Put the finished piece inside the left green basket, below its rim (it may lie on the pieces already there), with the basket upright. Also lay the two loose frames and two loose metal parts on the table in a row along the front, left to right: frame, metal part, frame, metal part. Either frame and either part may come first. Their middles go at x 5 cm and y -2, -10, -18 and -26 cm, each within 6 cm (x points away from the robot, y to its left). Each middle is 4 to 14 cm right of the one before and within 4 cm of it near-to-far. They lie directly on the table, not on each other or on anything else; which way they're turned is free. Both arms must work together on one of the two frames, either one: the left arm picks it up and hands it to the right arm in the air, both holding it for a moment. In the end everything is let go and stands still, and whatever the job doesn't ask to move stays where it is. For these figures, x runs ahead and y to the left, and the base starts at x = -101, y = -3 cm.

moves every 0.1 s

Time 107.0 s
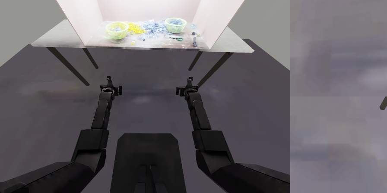C560 R577632346512555582599486495099e580605229 L437631348490554583599515502099e432606230

R500496499498498500500 L502496496498502500500 B500500501
R499488501497496500500 L505492491496503501500
R502476501495493500500 L509477485494507500500
R503465501493490500500 L512469477490511501500
R505454506493489500500 L511462474490512503500
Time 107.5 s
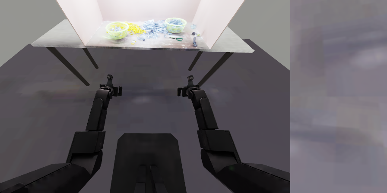C560 R576630342501570571599489510099e585603230 L441625341499568573598514489099e428605229

R504450508493488500500 L515459474491512501500
R502451507494490500500 L519460474491512501500
R501455504493492500500 L520461473490512502500
R491456504492498501485 L528460476491510501486
R485455505492504500485 L534458479492509501486
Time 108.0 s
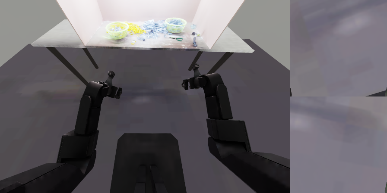C560 R577613341494585552598494521087e595596243 L451612325509585551594509467088e420600233

R472454505493507502476 L543456480493509499478
R461457504492509503484e544455552 L547458479493509499486e401419583
R461459503492508503476e590404572 L532464473491514509480e399384608
R486461496489506491486e594369585 L533465472489512507488e446382612
R495469496491507492487e553393568 L534473472491511504489e484414585
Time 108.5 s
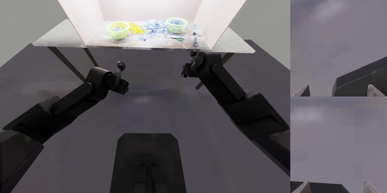C561 R565594340496593538600504502049e614572265 L472594314517592534591498458055e397570264

R487479494493504495495e519425549 L525480476494509504500e500440558
R491490496498498495500 L509490488499506503500
R495498497 L502499493
R500500498 L500503493
L500502494
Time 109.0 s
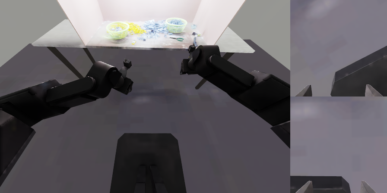C561 R562590340500594534600500501045e618555277 L477589311517593531588500453052e398556277

L500502494
L500502494
L500502495
L500502497
hold
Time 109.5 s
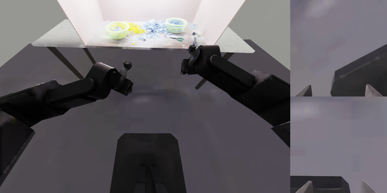C561 R562590339500594534600500501045e618555277 L477590310517594531588500452052e397556277

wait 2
B505500500
B510500500
B515500500
B518501500
B520501500
B520501500
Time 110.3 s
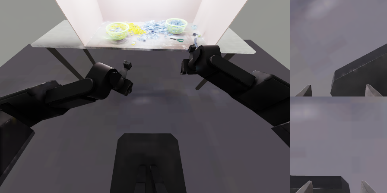C561 R560593341500594534600500500045e616557278 L474592313517594530587500452052e395558280

B520501500
B520501500
B520502500
B520502500
B520502500
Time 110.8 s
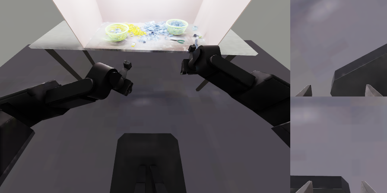C561 R561594344500594534600500501045e618559281 L476593315517594530588500452052e397560282

B520502500
B520502500
B520502500
B520502500
B520502500
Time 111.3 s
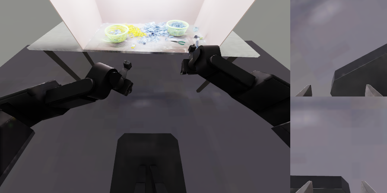C560 R560593344500594534600500501045e617558281 L475592314517594531588500452052e396559281

B520502500
B520502500
B520502500
B520502500
B520502500
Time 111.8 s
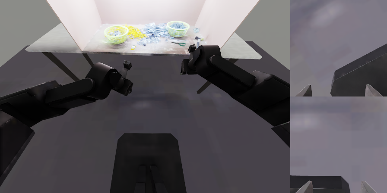C561 R560593342500594534600500501045e616558279 L475592312517594531588500452052e395559280

B520502500
B520502500
B520502500
B520502500
B520502500
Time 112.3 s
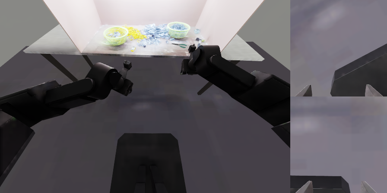C561 R560593341500594534600500501045e617558278 L475592312517594531588500452052e396559279

B520502500
B521502500
B521502500
B521502500
B520502500
